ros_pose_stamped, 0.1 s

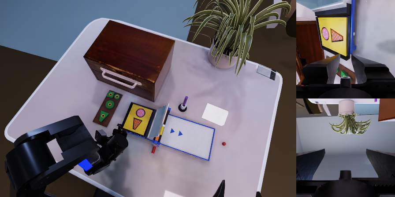R 243 -268 308, 98 2 -18, -2 100 4, 90. L 312 134 74, 66 -2 -75, -75 1 -66, 26. Camera 225 -25 803, 36 14 -92, 32 -95 -2
right_pose: {position: {x: 0.2432, y: -0.2676, z: 0.3080}, orientation: {x: 0.006, y: 0.768, z: 0.020, w: 0.640}}
right_gripper: {position: 0.0900}
left_pose: {position: {x: 0.3119, y: 0.1343, z: 0.0743}, orientation: {x: -0.655, y: 0.668, z: -0.254, w: 0.244}}
left_gripper: {position: 0.0259}

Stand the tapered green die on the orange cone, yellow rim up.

right_pose: {position: {x: 0.2433, y: -0.2675, z: 0.3079}, orientation: {x: 0.006, y: 0.768, z: 0.021, w: 0.640}}
left_pose: {position: {x: 0.3181, y: 0.1577, z: 0.0760}, orientation: {x: -0.663, y: 0.687, z: -0.241, w: 0.173}}
left_gripper: {position: 0.0402}
